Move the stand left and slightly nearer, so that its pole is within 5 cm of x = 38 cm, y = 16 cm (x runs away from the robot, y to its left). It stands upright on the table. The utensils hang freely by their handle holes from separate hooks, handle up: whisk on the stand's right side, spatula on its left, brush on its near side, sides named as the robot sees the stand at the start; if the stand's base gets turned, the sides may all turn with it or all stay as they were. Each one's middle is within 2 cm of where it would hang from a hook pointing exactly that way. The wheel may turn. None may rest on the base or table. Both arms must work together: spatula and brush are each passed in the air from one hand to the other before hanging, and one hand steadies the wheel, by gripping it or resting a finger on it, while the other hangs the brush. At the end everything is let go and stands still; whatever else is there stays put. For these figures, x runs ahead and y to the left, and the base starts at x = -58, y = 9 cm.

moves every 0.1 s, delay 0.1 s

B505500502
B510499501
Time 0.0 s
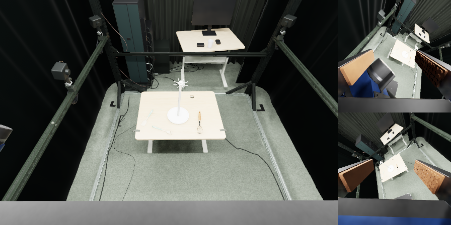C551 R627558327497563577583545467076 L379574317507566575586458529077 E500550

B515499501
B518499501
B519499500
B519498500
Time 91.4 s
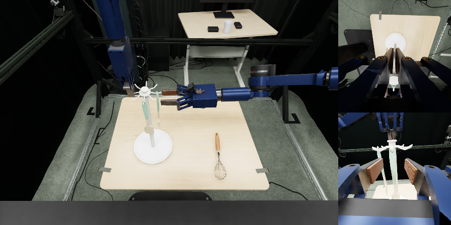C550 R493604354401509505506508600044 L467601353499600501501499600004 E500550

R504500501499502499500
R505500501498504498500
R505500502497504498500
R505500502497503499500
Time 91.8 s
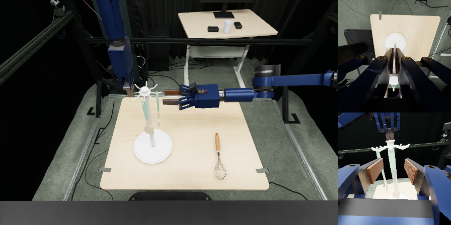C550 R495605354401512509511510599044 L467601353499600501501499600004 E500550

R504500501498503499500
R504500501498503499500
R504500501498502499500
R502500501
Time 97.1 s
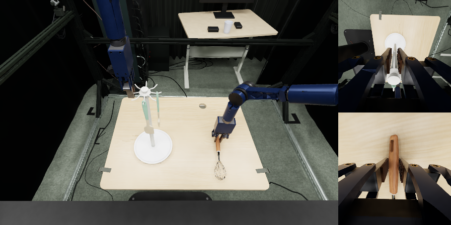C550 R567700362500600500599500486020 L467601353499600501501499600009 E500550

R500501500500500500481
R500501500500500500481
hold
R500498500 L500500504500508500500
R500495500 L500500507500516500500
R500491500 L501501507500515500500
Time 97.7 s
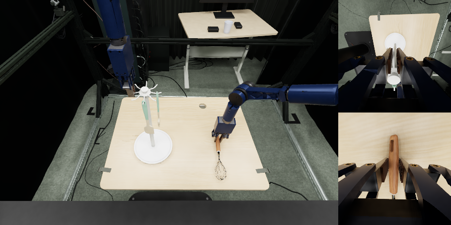C550 R566699361500600500599500487020 L467601354500600501513499599008 E500550

R501488500 L501501505500512500500
R501486499 L501501505500511500500
R501491500 L501501504500507500500
R501491500503498500490 L502500503500507500500
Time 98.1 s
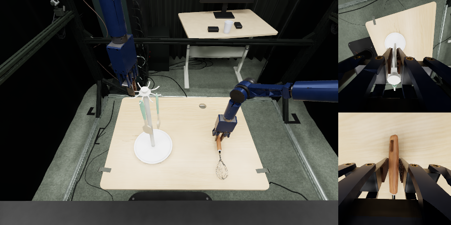C550 R567694361500600500599500487020 L468601356500600501528499596008 E500550

R501488498505495501490 L502500504500510500500
R502487498506494501490 L502501505500510500500
R502491499505497501490 L501501503500507500500
R502491498505496501490 L501501502500507500500
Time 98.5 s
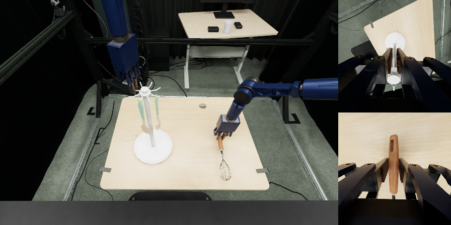C550 R567690360498600508600502493020 L468601358500600501541499591008 E500550

R503489497506494501490 L502500504500510500500
R503487497507494501490 L503500504500511500500
R502491498505496500490 L502501503500507500500
R502491497504496500490 L502501503500507500500
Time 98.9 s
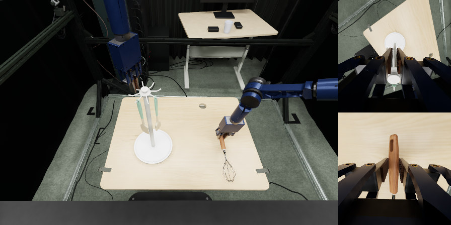C550 R568685359496599516600503502020 L469601359500600501553499585008 E500550

R502489496506495501490 L502500504500510500500
R503488496507494501490 L503501504500511500500
R503492497504496501490 L502501502500507500500
R503492497504496501490 L502501502500507500500
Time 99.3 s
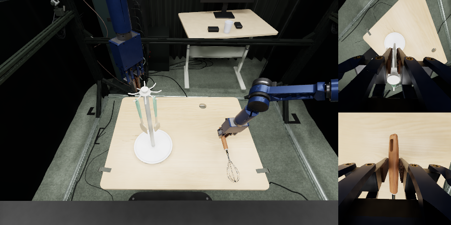C550 R568680357493597524599505509020 L470601361500600501564499577008 E500550

R502489496507495501490 L503500503500510500500
R503487495507494501490 L504500504500511500500
R503492497504496500490 L503501503500507500500
R503492497505496500490 L503501502500507500500
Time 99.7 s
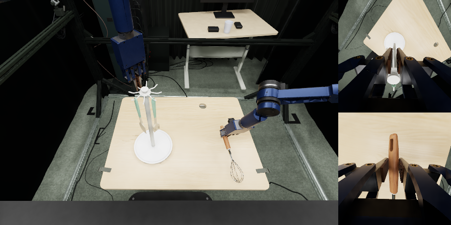C550 R570676356491594531599504516020 L471601362500600501574499567008 E500550

R502489495506494501490 L503501502500510500500
R503488495507494501490 L504501503500511500500
R503493497505497500490 L503501502500507500500
R503493496504496500490 L503500502500507500500
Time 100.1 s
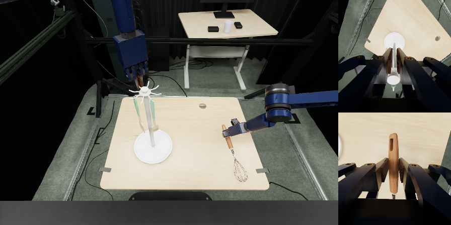C550 R570671354487591539597504524020 L473601363501600501583499556008 E500550

R502489494506494501490 L504500502500510500500
R504488494507494501490 L505501502500511500500
R503493496504496501490 L503501502500507500500
R503493496504496501490 L503500502500507500500
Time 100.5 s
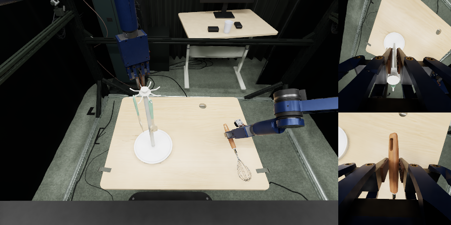C550 R571667352483588545595503532020 L474601364501600501590499544008 E500550

R503489495506495501490 L504500502500510500500
R504488494507495501490 L505501501500511500500
R503493496505496500490 L503501501500507500500
R503493496505496500490 L503501501500507500500
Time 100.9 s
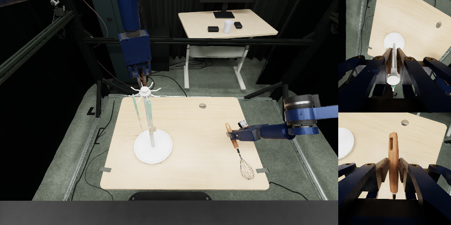C550 R572663350478583551592500538020 L475601365501600501595499531008 E500550

R502490495506495501490 L504501501500510500500
R503490494505495501490 L505500501500510500500
R504493495504496500490 L504500501500507500500
R503493497504496500490 L503501500500506500500
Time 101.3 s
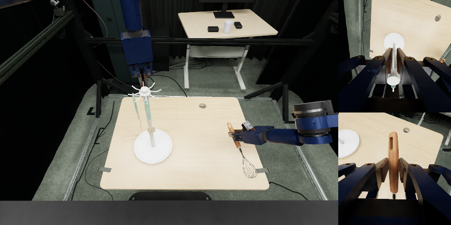C550 R573658348474579556589498545020 L477601365501600501598499518008 E500550

R502493497504496501490 L503501500500507500500
R503493497504497501490 L503501500500507500500
R502494497504497500490 L503501500500506500500
R502495498504497500490 L503500500500505500500
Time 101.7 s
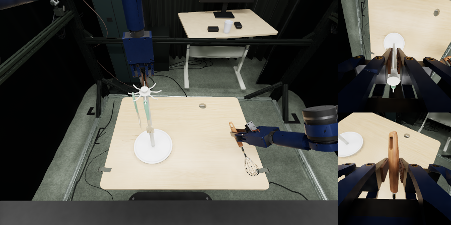C550 R573656347470575559587497549020 L478601365501600501600499509008 E500550

R502496498503498500490 L502500500500505500500
R501498498 L501501500500503500500
L503501500500505500500
L504501500500509500500
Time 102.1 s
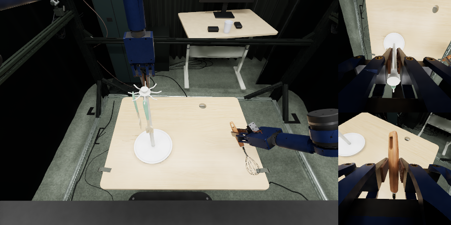C550 R573654346468573560586495551020 L479601365501600501600499502008 E500550

L504501500500509501500
L504500500500508501500
L504500500500508500500
L503501499500507500500
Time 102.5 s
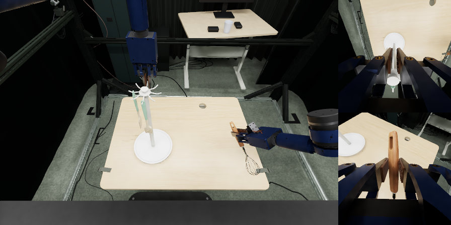C550 R573654346468573560586495551020 L480601365500600500599500489008 E500550

L503501499500506500500
L503501500500505500500
L503500500500505500500
L503500499500506500500
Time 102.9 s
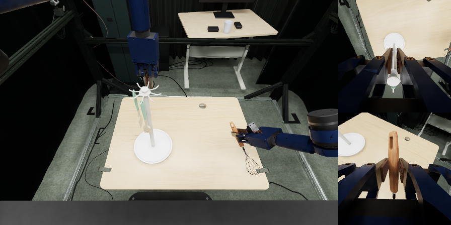C550 R573654346468573560586495551020 L482601365500600500598500479008 E500550

L501501500500503500500
L501501500500503500500
L502500499500505500500
L502500499500505500500
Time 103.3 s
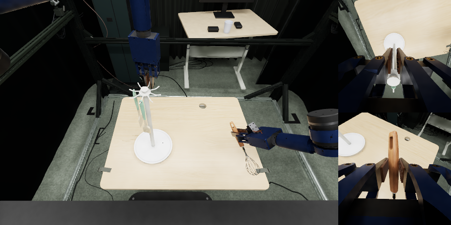C550 R573654346468573560586495551020 L482601365500600501596500473008 E500550

L503501499500505500500
L503501499500505500500
L502501499500505500500
L502500500500505500500
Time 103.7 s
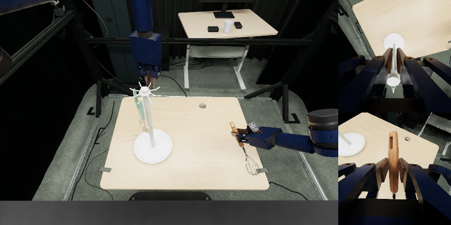C550 R573654346468573560586495551020 L483601365500600501594500465008 E500550

L501500500500503500492
L501501500500501500492
hold
hold
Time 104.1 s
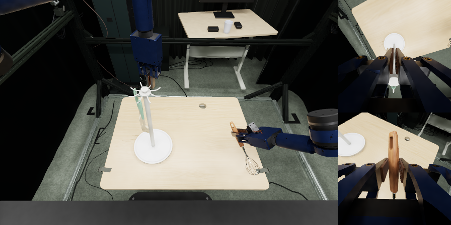C550 R573654346468573560586495551020 L483601365500600501593500462004 E500550

hold
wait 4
R498500501500499501490
R492499504500497502490
R483498509501496504490
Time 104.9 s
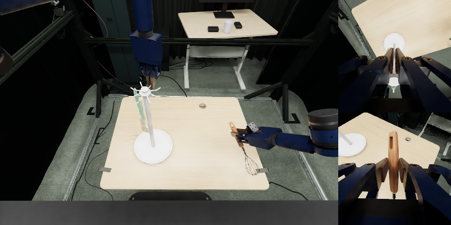C550 R572654347466573559585497552020 L484601365500600501593500462004 E500550

R474496513501494507490
R467494514501492509490
R462491517501491510490
R456488516501489510490
